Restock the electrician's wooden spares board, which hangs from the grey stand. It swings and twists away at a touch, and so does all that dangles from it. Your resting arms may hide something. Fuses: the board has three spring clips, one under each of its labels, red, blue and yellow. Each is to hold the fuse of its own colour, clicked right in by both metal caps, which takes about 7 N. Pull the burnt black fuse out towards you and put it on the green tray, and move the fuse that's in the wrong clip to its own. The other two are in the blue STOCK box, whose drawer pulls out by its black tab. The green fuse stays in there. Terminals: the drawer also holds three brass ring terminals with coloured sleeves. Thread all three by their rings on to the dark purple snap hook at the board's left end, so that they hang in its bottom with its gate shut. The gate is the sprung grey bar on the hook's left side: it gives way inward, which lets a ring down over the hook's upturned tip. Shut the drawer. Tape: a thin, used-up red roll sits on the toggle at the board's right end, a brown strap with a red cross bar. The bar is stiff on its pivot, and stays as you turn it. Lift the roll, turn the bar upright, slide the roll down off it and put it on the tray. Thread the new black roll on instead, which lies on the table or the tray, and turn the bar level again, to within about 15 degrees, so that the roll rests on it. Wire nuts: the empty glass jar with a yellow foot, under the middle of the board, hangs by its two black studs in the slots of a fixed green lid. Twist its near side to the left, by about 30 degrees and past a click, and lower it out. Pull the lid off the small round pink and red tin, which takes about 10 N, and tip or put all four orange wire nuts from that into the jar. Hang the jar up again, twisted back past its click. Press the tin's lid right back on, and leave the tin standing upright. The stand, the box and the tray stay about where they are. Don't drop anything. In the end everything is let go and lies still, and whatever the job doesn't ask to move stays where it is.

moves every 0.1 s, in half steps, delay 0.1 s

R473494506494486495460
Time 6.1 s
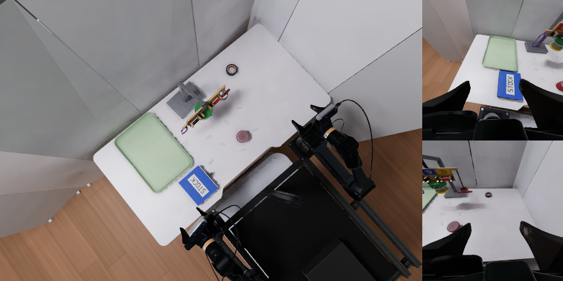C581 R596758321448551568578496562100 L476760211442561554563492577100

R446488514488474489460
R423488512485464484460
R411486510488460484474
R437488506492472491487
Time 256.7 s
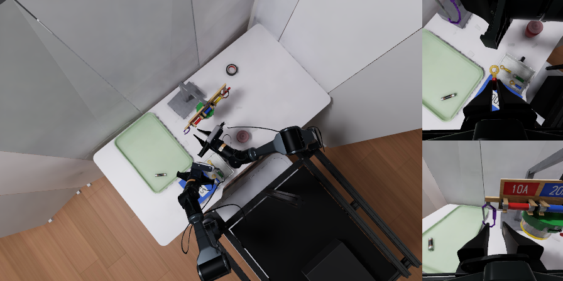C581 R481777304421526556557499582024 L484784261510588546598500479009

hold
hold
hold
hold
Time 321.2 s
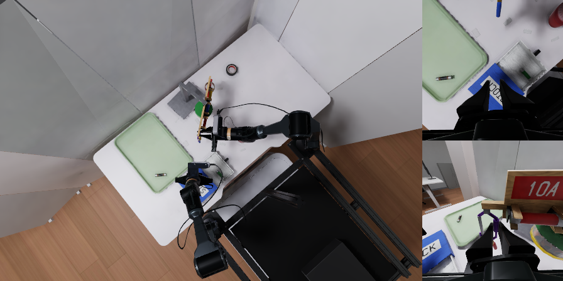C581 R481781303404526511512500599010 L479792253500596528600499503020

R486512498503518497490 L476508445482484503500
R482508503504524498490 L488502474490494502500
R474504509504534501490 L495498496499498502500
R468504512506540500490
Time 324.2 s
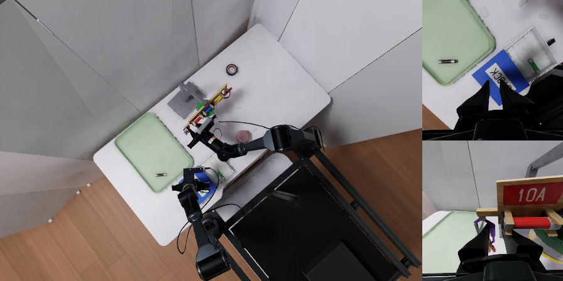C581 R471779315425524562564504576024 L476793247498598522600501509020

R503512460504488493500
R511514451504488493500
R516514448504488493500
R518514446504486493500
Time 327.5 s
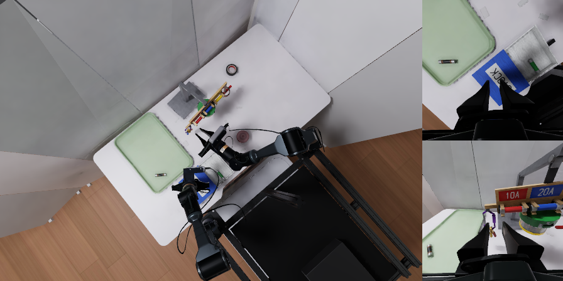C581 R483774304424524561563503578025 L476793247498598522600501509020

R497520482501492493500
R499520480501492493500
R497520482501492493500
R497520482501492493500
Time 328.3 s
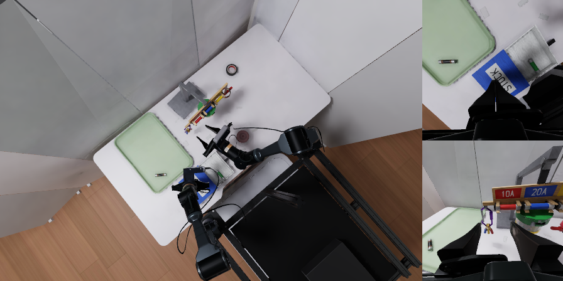C581 R490773305420520556558502582069 L476793247498598522600501509000

R552474501504478511506 L520506517498494499500
R561474500506476511500 L539512534497486497500
R572472502506474511500 L554516547495480496500
R557478499505478510500 L544516541497482497500
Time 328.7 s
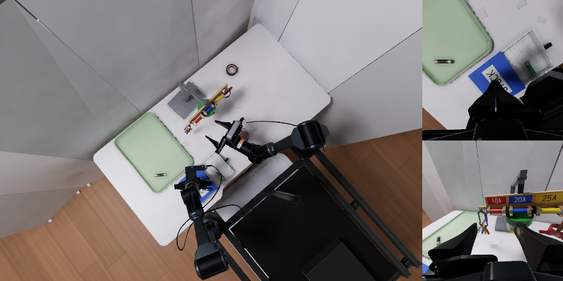C581 R499767307414513549550504586074 L479793250498598520599500513000

R557480502503478508500 L547516541497482497500
R561482506505476507500 L554518542497480497500
R573482511505474507500 L563520547495478496500
R554490505505478504500 L546516535497482497500
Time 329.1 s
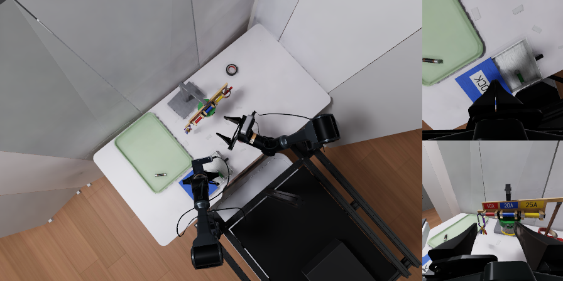C581 R511761310408505539540505592074 L489796257497599516597499526000

R545504518502480494500 L548518534494482498500
R543518535502480486500 L553520533493482496500
R549530548500476479500 L562524536490478496500
R533534526499480480500 L545518521491484498500
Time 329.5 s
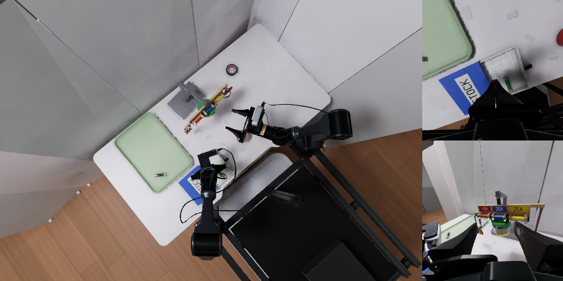C581 R519759319405504532532505595074 L497798264497599513593498536000

R522538530498482475500 L548518521491482498500
R514540544499486470500 L556520525490480496500
R513544564499488467500 L566524531491476495500
R507534546500490473500 L551520524493482496500
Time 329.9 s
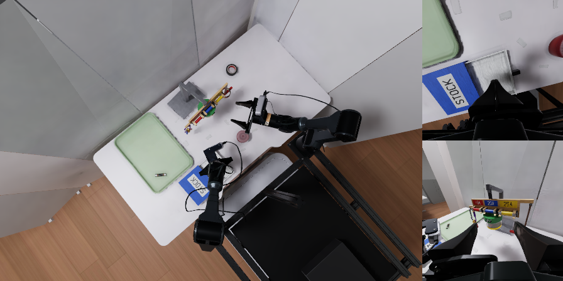C581 R523762326404513526527503596074 L504800268498599510589498545000

R507540546498490472500 L550520522493484496500
R509550553498490469500 L554520526490482496500
R513560564495490466500 L563522531490478496500
R512558550495492469500 L552518522491482495500
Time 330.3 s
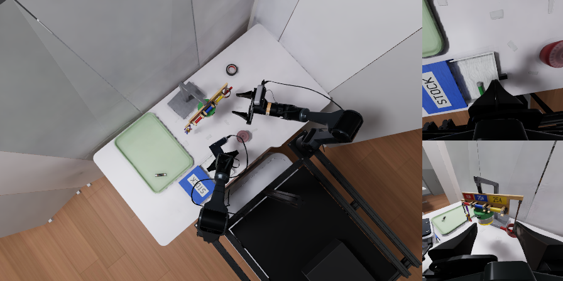C581 R524766337406525521522501597074 L514803275498600506583498556000

R512554547495494469500 L546518517493484496500
R513548546497496473500 L542516513493486496500
R513544546497496476500 L541516514491486498500
R511542539497498476500 L536514510491490498500
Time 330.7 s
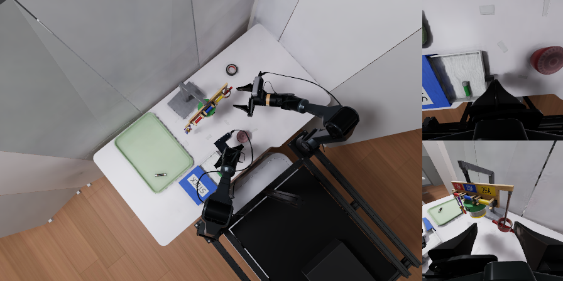C581 R526770344408535518519501598074 L519805278499600504579498562000

R509538532497498479500 L529514507494492498500
R508534528497500482500 L524512503494494498500
R507532525498500485500 L523512501496494499500
R509530524499500486500 L521510500496494499500
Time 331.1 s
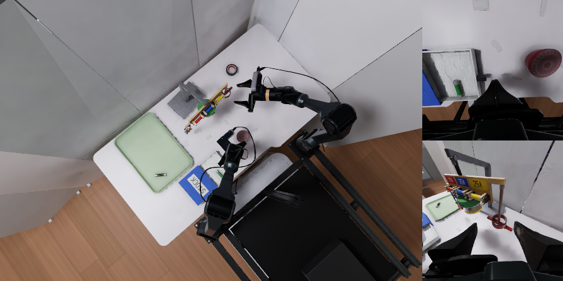C581 R526773348410541515517501599074 L523806281500600502575499566000

R509528524499502486500 L521510500496496499500
R507526519501502487500 L517510499496498499500
R504522511501500490500 L510506498
R503518505501500493500 L503504497497500500500
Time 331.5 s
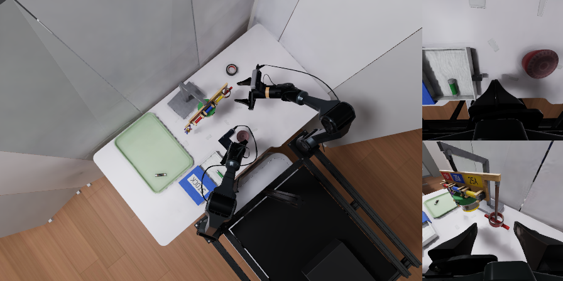C581 R527774350411544514516501599074 L525807282500600502574499567000

R503518505501500493500 L501504496
R502516504500502494500 L501506496
R502516504500502494500 L501506496
R502516504500502494500 L502506494
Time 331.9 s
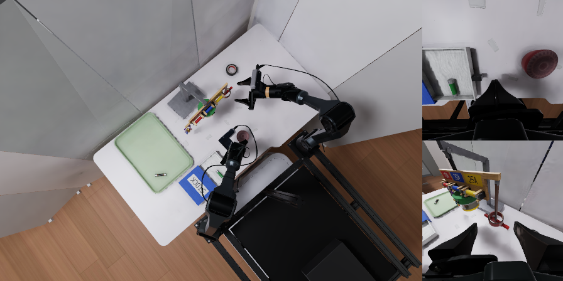C581 R527774350411544514516500599074 L525807282500600502574499567000

R502516504500502494500 L502506494
R502516504500502494500 L502506494
R502516504500502494500 L501506496
R502514504500502494500 L501506496
R502512504 L501506496
R500508503 L501506496
R502504501 L501506496
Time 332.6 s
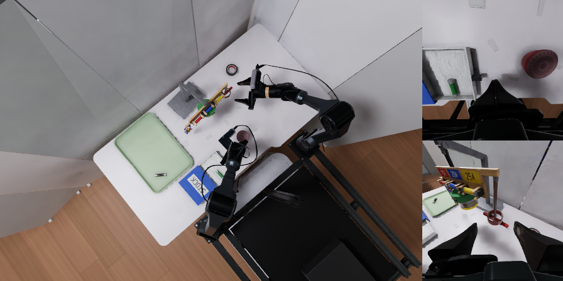C581 R527776351412546514517501599074 L525807282500600502574499567000

L501504496
L501502496
hold
hold
hold
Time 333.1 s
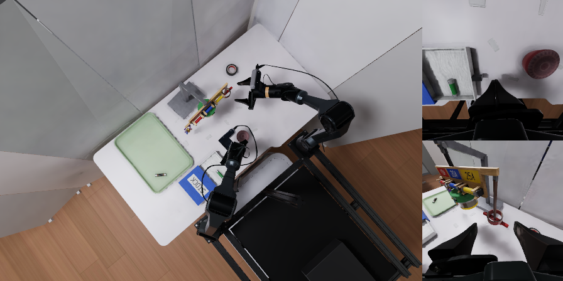C581 R528776351412546515517501599074 L525807282500600501574499567000

hold
hold
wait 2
R478514504 L494530492500502500500
R455530511 L486558485499504502500
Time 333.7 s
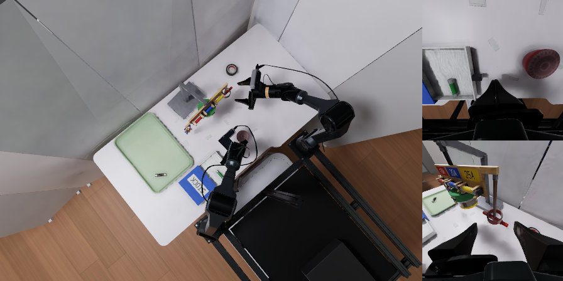C581 R527776351413547514516500599074 L525808281500600500574500568000

R451532513 L483566486
R451530513 L466542478
R450528512 L450516469508502499500
R448524511 L435504459508502499500
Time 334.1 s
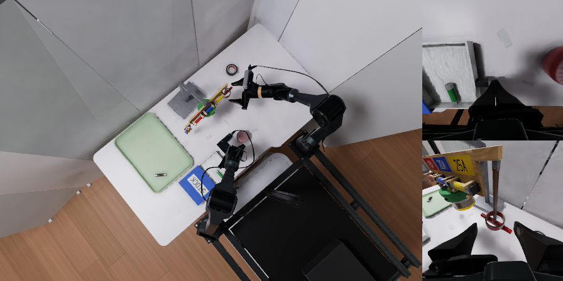C581 R520782353413547514516501599074 L522816276499600498575502567000

R450522509 L433498455508502499500
R465514507 L450498469
R485504502 L451498468
R497496500 L445500463
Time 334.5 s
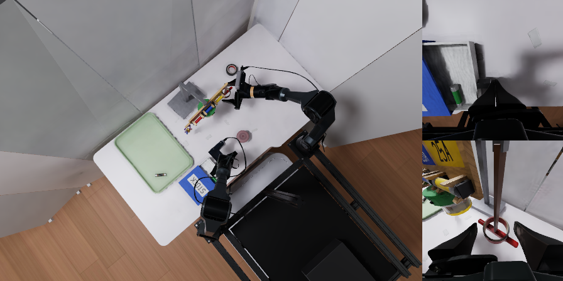C581 R513786354413547514516500599074 L512816268500600500575500567000

R500494500 L454500470
R500494500 L454500470
R500494500 L451500468
R500494500 L453500469
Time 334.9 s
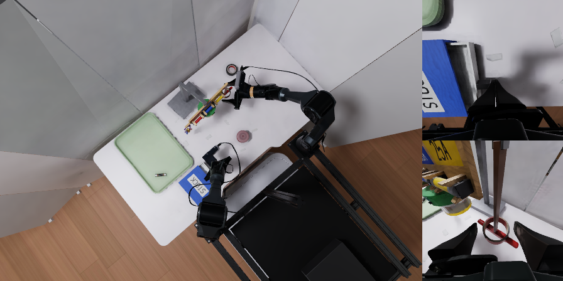C581 R513786354413548514516500599074 L504817261500600500575500566000

R500494500 L461498474
R500494500 L478498489
R500494500 L489498498
R500494500 L506486511502500501500
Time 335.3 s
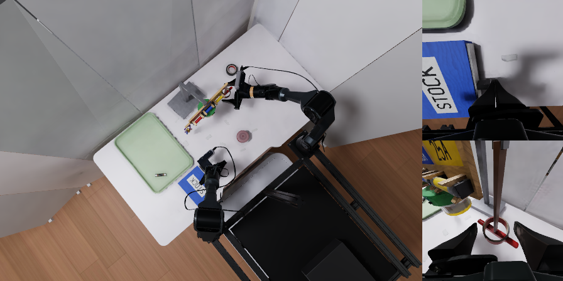C581 R513786354413548514516500599074 L500816258500600501575499566000

R500496500 L520476523
L519476524
L511468518503498500500
L502464510
